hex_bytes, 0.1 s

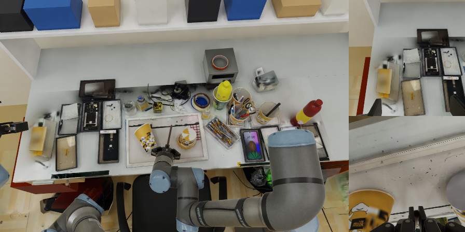R -34 1152 365, 6 75 65, -99 -6 15, 10. L -531 779 322, -6 86 50, 100 2 9, 88. Camera 1220, 0 91 42, 100 0 0

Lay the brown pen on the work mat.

800800800800800800FF7800800800800800800000
